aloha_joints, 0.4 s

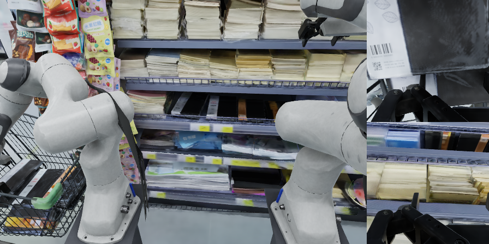R joints -5 -63 -7 -160 -4 128 -10, 352 -367 420, 51 -2 -86, 0 100 -2, 88. L joints 42 76 38 -88 -64 134 -54, 141 899 -176, 1 -10 -99, -29 -95 10, 76. Camera -527 -11 732, 81 10 -58, 9 -100 -5
[0.731, 1.323, 0.663, -1.538, -1.113, 2.337, -0.939, 0.87, -0.088, -1.105, -0.118, -2.787, -0.062, 2.226, -0.166, 1.00]

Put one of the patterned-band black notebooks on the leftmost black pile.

[0.677, 1.327, 0.638, -1.498, -1.080, 2.297, -0.978, 0.87, -0.088, -1.105, -0.118, -2.787, -0.062, 2.226, -0.166, 1.00]
